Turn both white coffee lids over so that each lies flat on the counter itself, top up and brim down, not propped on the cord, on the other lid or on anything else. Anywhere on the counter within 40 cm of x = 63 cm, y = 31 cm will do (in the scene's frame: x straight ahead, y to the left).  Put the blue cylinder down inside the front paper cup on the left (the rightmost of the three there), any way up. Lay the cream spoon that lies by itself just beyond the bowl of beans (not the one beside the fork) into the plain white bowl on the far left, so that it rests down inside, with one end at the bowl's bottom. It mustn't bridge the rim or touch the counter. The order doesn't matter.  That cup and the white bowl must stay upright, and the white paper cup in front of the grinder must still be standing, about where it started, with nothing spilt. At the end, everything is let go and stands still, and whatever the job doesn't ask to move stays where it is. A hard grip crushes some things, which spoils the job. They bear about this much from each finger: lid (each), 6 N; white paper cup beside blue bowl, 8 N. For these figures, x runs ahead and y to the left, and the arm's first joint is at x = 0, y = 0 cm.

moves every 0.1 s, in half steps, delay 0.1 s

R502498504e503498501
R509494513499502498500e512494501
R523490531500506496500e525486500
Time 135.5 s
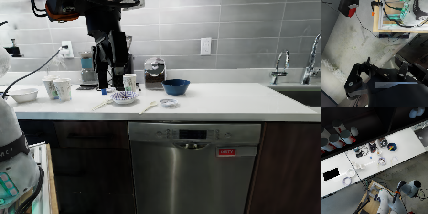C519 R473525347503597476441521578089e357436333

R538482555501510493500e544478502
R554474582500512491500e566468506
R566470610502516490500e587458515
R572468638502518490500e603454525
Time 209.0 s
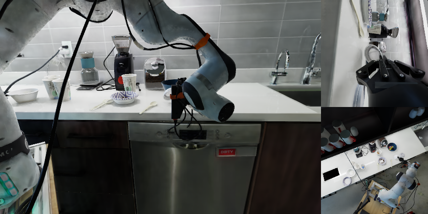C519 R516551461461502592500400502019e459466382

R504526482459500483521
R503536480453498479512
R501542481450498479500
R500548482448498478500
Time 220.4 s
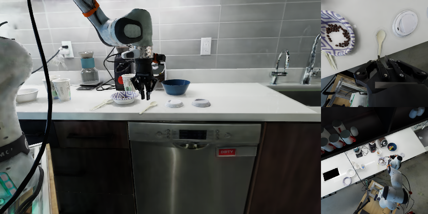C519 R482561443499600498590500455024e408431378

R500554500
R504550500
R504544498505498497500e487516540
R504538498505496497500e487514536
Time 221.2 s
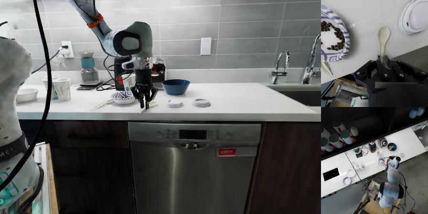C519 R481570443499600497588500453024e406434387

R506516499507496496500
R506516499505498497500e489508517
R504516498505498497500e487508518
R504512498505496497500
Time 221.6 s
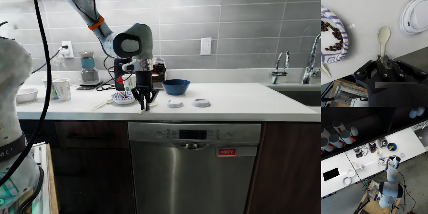C519 R481572444498600498588501453024e406435389

R505508497504496495500
R500500500500500500500
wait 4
R500498500
R500498500500500500476
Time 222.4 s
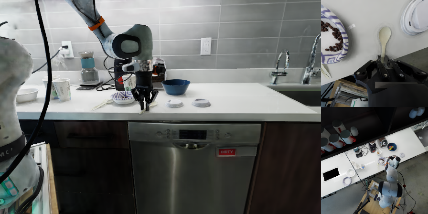C519 R481572444498600498588500453024e405435390

R500498500500500500476
R500498500500500500480
R499500498500500500489
R499500498500500500491
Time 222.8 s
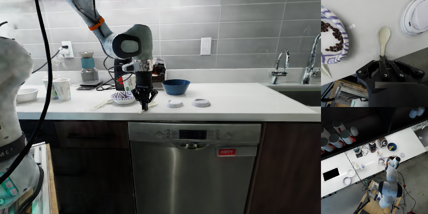C519 R481572444498600498588500453010e405435389

R499500498500500500491
R499500498500500500491
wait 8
R495450503502498499491
R490402507505494497491
R461382529506478499491
R426380552509464504491
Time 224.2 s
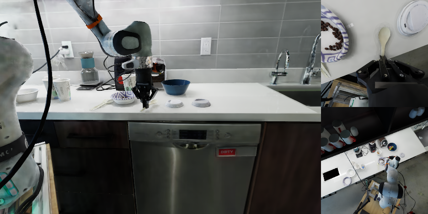C519 R482567444502600496590496456010e405434386

R407402560508456507491
R404424557505456506491
R419446544505462504491
R424454544503462505491
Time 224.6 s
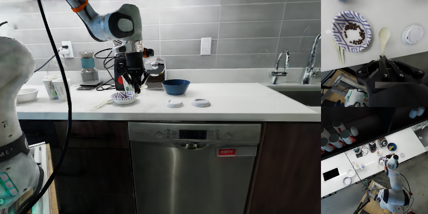C519 R472553452502600499597498475010e406428372

R424454544502460504491
R430456543500460504491
R429452546500456504491
R428450549500454504491
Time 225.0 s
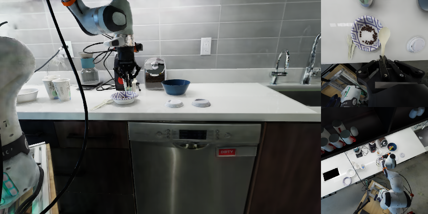C519 R461546460501600500600499494010e407427367

R436454545499458503491
R431454545499456503491
R429454546499454503491
R432456542499456503491
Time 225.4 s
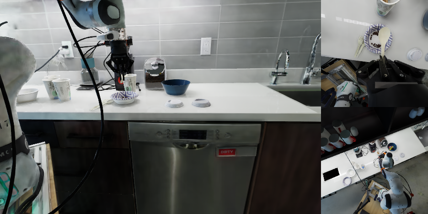C519 R453540466501600500599499511010e406427365

R427456543499454503491
R423458543499452503491
R428462535499456503491
R423464534498456501491
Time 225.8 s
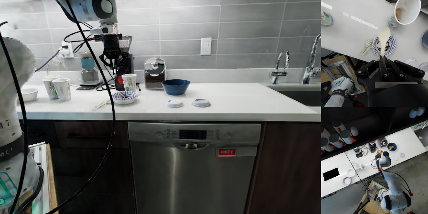C519 R443534472501600501595499530010e405427365

R417466532496454502491
R420470528496456502491
R414472525496454502491
R410474522496452502491
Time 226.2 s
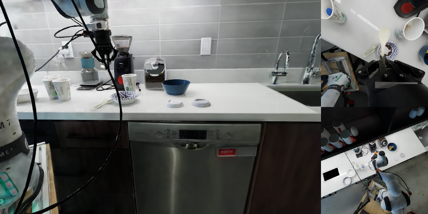C519 R432529477501600501588498548010e404427365

R415478520497456504491
R410478518497454504491
R406478518499454503491
R409480516497456504491
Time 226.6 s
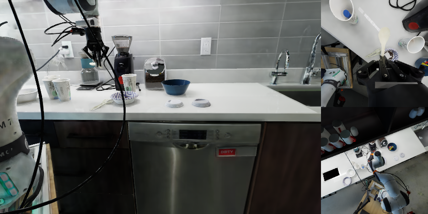C519 R419525481501600501575498566010e402426365

R406478515496454502491
R405478516496452502491
R409480516496456502491
R406482518496456502491
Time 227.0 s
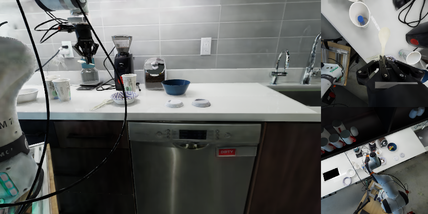C519 R407521483501600501560498580010e401426365

R404482519496454502491
R408486519496456502491
R405486521495454503491
R402488524495454503491
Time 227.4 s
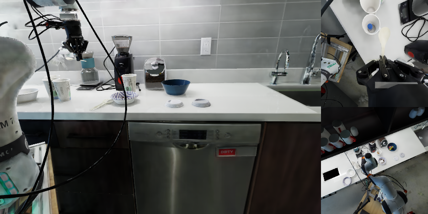C519 R396518485502600502546497589010e399426366

R407492524495456503491
R401492527495456503491
R397492527493454504491
R400494525493456504491
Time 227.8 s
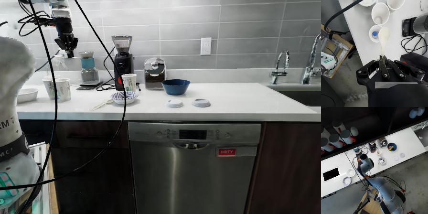C519 R384514487502600503528497596010e396427368

R396496525494456501491
R393498524494454501491
R398500522494456501491
R396504521495456498491
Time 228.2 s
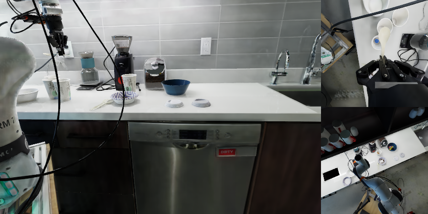C519 R370511490502600503506497600010e391427371

R392508518496454497491
R397510515495456498491
R394516513495456496491
R391518512495454496491
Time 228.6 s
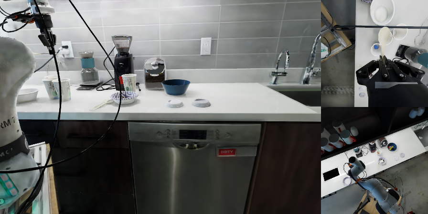C519 R358510492504600504487496599010e387428374

R399520510497458495491
R395524507496456493491
R395526506498454492491
R404524507500456491491
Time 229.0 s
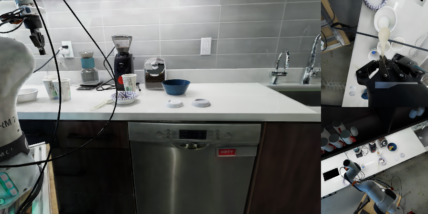C519 R346510492505600506471496595010e382429375

R401526509501454488491
R399526510501452488491
R405526512502456490491e458522531
R400528512503456489491e454524533
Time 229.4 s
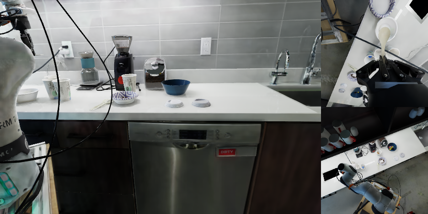C519 R332511491508599508450497587010e377431377

R396530514503454489491
R406530515502456490491
R401536518503454489491
R398540520505450488491
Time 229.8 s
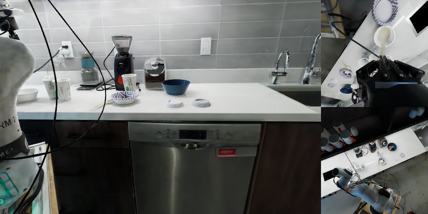C519 R321512491511599512437498578010e374433379

R410540518504456491491
R421558517510454488491
R432574517513450486491
R451598519518450484491
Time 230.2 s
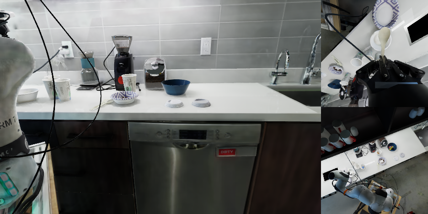C519 R311514492513597519423498564010e369435381

R469616514520454483491
R483612507518460484491
R493604508516470487491
R498588510512480489491
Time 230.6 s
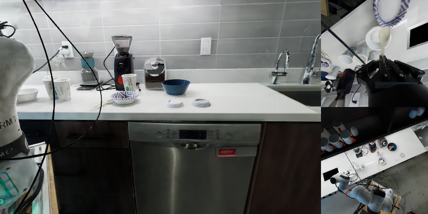C519 R307527496517593533412499547010e366436382

R501574511511488492491
R499564512511492494491
R496558509509494495491
R494554505507494496491
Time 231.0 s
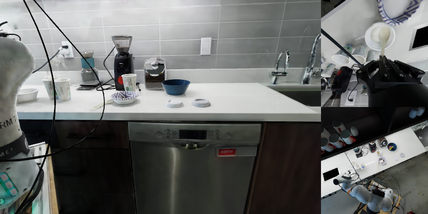C519 R309534499519590539410500544010e365437383

R493550504505494497491
R492548502505496497491
R493548504504496495491
R495548503504496495491
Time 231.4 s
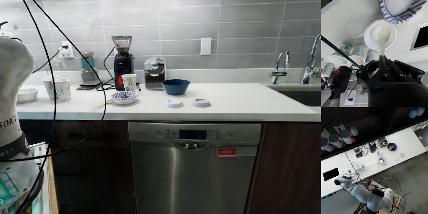C519 R309537500520588542410499544010e364438383

R492544502503494496491
R490538498504494498491
R491534496
R490530494
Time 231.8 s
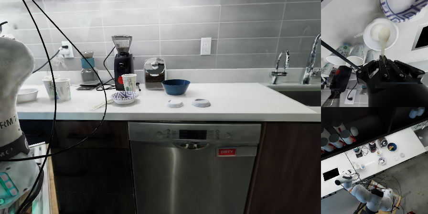C519 R310539501521587544410500543010e363439384

R492530493
R492528493
R492526493
R494518497
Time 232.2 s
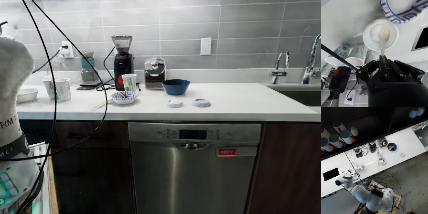C519 R309541501520587545409500542010e362439384

R497510499
hold
hold
R500496500
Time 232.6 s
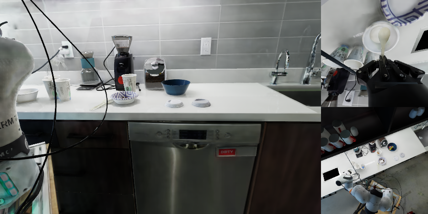C519 R308543500520587545409500541010e361440384

R500496500
R497496499
R497496499
R497496499
R497496499
R497496499
R497496499
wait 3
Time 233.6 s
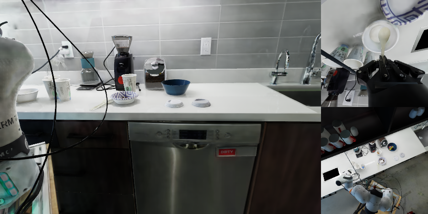C519 R308542501520587545409500541010e361440384

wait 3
R508528507501500497491
R513548516503500496491
R516558521504500495491
R516568526505500497491
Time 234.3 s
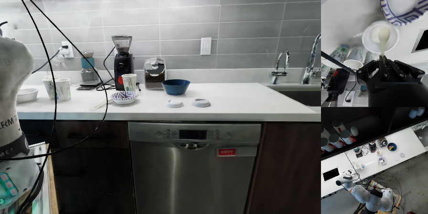C519 R309544501520587544409500542010e360440384

R517566527505500497491
R514558527506500499491
R513548525508500498491
R512538523508498498491
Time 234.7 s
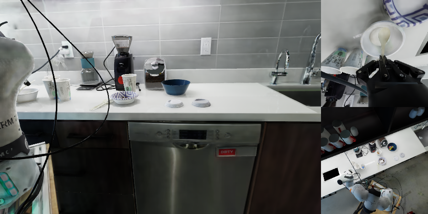C519 R310553503521587544410500543010e358443387

R510532519505498497491
R509526518505498497491
R509526518
R508526520506498499491
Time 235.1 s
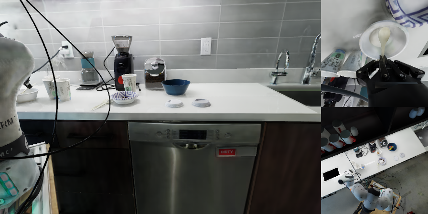C519 R310556503521587544409501542010e357445388

R508528520506498499491
R508524520506498499491
R508520519505498497491
R507514517505498497491
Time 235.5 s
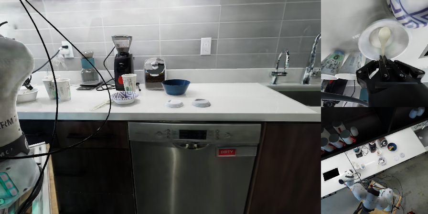C519 R311558504521587545409500542010e356445389

R507512517505498497491
R507510517505498497491
R507510517505498497491
R506510515
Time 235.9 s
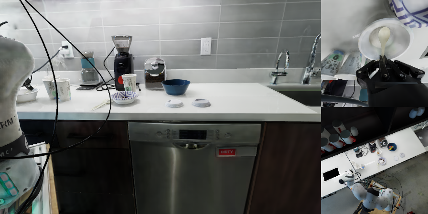C519 R311559504522586545409501542010e356446390

R504506512
R499502507
R497498504
R496496502
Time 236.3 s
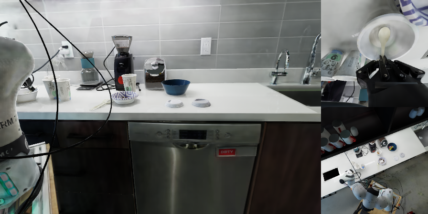C519 R312560506522586547409501542010e355447390

hold
hold
hold
hold
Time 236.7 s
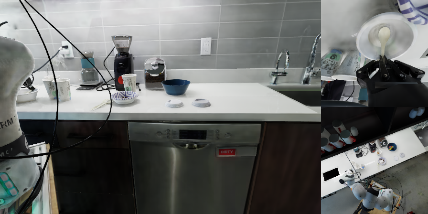C519 R311559506522586547409500542010e355447390

hold
R501500497500500500515
R501500497500500500515
R501500497500500500515
R501500497500500500506
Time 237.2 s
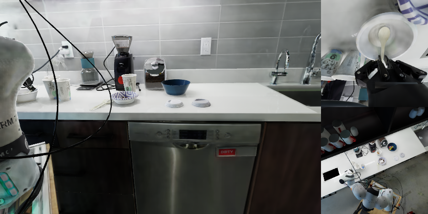C519 R311559506522586547409500542025e355447390

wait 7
R497486490
R492470481
R489448470
R488426459
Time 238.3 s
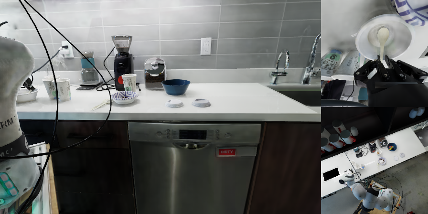C519 R309558505521585548409499541025e355446389

R490410447497502499515
R494402437497502499515
R502426447497502499512
R510454459
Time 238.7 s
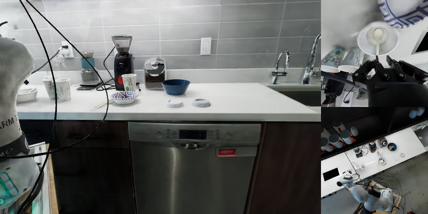C519 R305546500520585549409498541041e358442385

R516480471
R519496481496502497500
R517500484495502496500
R511496487
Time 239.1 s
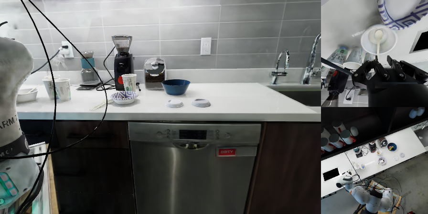C519 R307544498521585548409499541041e360439382

R505492493
R499492494
R497494495
R496498497
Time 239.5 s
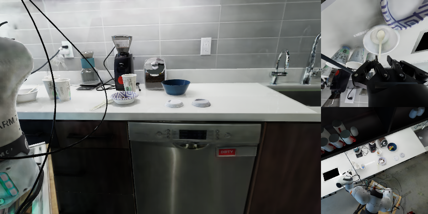C519 R308543497522586547409500542041e361439382

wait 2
R501504502
R499502503
R499502503
R500502504
R500502504
R499502503
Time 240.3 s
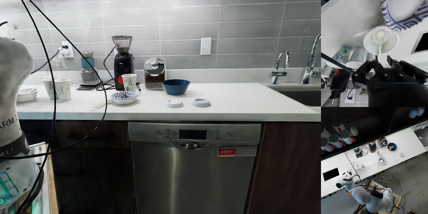C519 R307543497522586547409500542041e361439382

hold
hold
hold
hold
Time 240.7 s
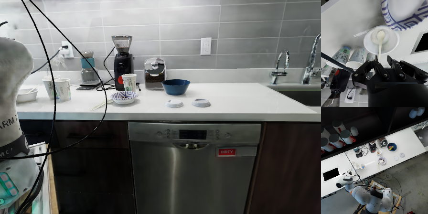C519 R308543497522586547409501541041e361439382

hold
hold
hold
hold
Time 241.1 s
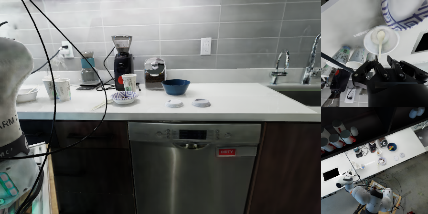C519 R308543497522586547409501541041e361439382

hold
hold
hold
hold
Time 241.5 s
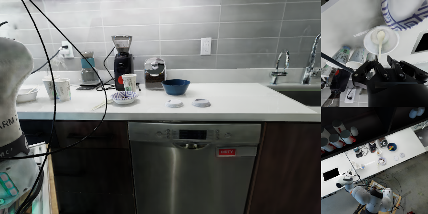C519 R308543497522586547409501541041e361439382

done
